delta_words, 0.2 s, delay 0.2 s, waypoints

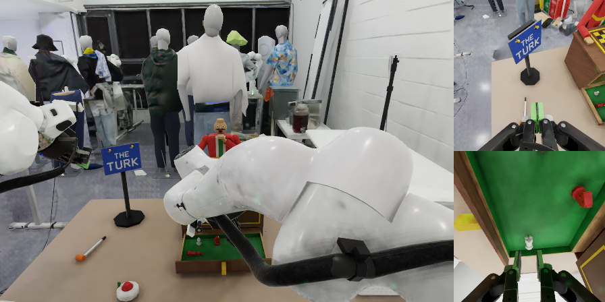R 40 553 738, 45 89 7, -3 -7 100, 27. L -399 292 745, 13 69 71, 98 0 -18, 0. Camera 623, 0 33 94, 100 1 0

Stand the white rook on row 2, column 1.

R right 14 down 26 away 3 tipaway 0 open 1 L right 0 tipaway 0 close 1
